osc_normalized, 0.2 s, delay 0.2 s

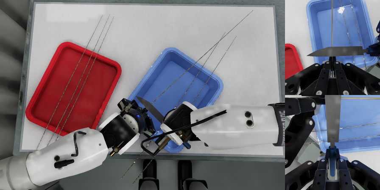R 290 31 158, -7 0 -100, 72 -69 -5, 15. L 344 114 150, 32 -29 -90, -72 -70 -4, 4. Camera 290 113 837, 15 1 -99, 2 -100 -1

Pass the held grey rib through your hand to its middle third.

[-0.006, 0.006, -0.001, 0.000, 0.000, 0.000, 1.00, -0.005, 0.007, -0.005, 0.005, 0.002, 0.001, 0.95]
